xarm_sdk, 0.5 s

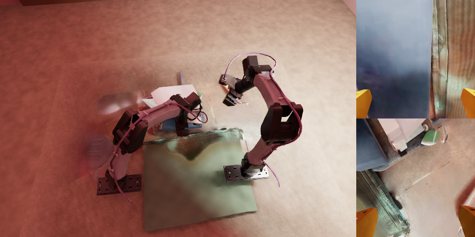R 359 -259 154, 22 41 -88, 88 -47 0, 83. L 267 -23 49, 11 -6 -99, -99 3 -11, 92. Camera -161 27 948, 46 -3 -89, -9 -100 -2
right.set_servo_cartesian([359.1, -258.8, 154.4, 179.8, -27.9, 62.1])
right.set_gripper_position(763)
left.set_servo_cartesian([267.5, -23.2, 49.3, -173.4, -3.1, -92.2])
left.set_gripper_position(843)

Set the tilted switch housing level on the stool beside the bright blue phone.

right.set_servo_cartesian([359.0, -258.8, 154.5, 179.7, -27.9, 62.1])
right.set_gripper_position(765)
left.set_servo_cartesian([294.0, -29.3, 59.1, -169.4, -4.8, -92.1])
left.set_gripper_position(839)
